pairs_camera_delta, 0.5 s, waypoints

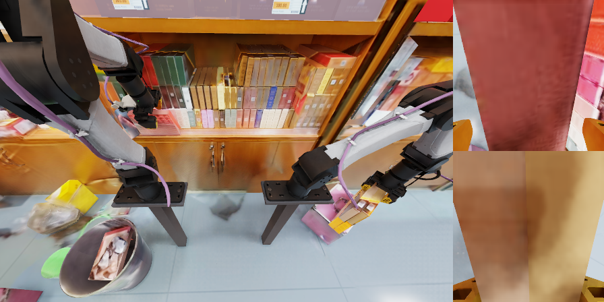R 630 184 632, -1 73 69, 57 57 -59, 50. L -279 -137 585, 0 39 92, -1 -92 39, 79. Camera 928, 1 -73 -69

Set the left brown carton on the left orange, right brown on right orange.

R: grip=+30 | L: position x=-1 y=+0 z=+0 rotation rx=-0.1 ry=-0.3 rz=+0.1 grip=-39
